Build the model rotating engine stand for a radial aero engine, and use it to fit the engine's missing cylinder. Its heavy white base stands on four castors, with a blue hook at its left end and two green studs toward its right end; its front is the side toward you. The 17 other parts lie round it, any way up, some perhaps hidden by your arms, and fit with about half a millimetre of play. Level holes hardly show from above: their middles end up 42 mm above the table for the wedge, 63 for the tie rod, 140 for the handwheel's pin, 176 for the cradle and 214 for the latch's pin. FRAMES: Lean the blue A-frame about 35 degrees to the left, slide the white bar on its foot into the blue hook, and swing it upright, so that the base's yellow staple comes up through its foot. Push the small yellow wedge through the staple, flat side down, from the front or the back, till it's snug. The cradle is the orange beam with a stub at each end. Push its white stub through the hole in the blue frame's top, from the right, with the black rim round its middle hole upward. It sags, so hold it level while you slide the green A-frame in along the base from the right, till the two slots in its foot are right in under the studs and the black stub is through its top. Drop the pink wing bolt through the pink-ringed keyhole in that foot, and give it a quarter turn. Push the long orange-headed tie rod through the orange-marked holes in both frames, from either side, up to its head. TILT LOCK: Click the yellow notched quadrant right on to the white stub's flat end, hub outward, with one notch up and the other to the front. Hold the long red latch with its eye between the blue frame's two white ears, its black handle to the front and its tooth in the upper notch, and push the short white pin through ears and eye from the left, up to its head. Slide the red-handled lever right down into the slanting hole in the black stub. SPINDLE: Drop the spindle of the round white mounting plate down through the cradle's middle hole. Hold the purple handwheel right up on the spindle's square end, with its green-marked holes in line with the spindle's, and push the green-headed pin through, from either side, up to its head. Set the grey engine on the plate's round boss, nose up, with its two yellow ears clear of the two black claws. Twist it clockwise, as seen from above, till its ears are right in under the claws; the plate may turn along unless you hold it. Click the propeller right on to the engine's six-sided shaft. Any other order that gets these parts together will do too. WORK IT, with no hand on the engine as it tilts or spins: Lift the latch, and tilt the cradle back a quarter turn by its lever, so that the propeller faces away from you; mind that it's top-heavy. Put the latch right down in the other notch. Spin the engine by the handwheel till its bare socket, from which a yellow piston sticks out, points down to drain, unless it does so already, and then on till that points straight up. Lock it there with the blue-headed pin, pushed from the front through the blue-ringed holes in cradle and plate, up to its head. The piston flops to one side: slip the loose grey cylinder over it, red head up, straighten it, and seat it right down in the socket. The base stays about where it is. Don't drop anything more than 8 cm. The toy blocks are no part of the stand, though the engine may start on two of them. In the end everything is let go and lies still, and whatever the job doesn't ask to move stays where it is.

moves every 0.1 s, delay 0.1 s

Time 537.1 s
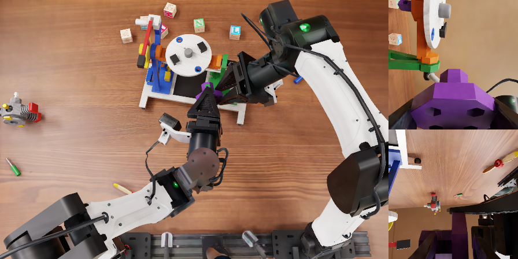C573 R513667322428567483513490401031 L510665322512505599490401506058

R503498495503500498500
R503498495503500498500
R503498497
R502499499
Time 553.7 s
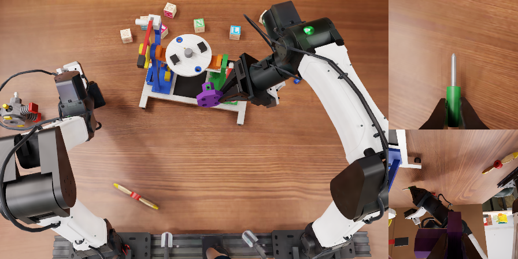C573 R514666320428568484513492401012 L421714349475567570594498535011

L499519487494496500490
L500520486494497500490
L500516489495497500490
L500510493497498500490
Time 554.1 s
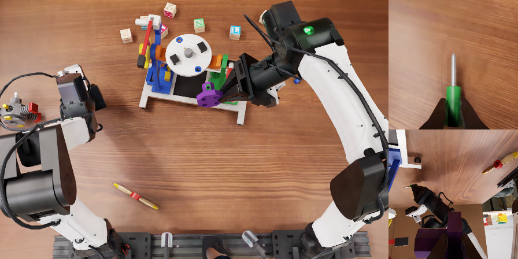C573 R514666320428568484513492401012 L421718346474570566593499537011

L499503497
hold
hold
hold
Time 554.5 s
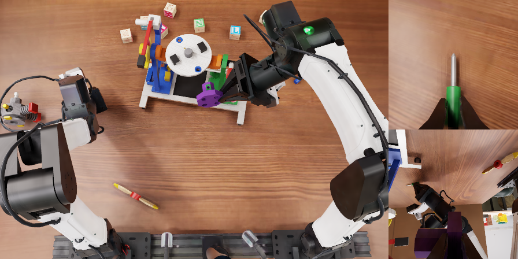C573 R514666320428568484513492401012 L421719346473571565592500538012

hold
L500500500500500500514
L500500500500500500514
L500500500500500500511
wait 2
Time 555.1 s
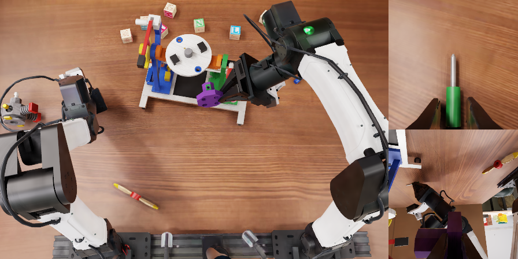C573 R514666320428568484513492401012 L421719345473571565592500538023

hold
L503495494
L505490488
L507482483
L508474482
L506472488503500500500
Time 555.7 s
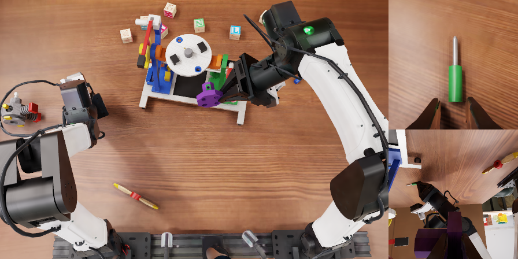C573 R514666320428568484513492401012 L423718339474573563593501538023

L504473493504500500500
L502482497503500500500
L502488500
L502491502
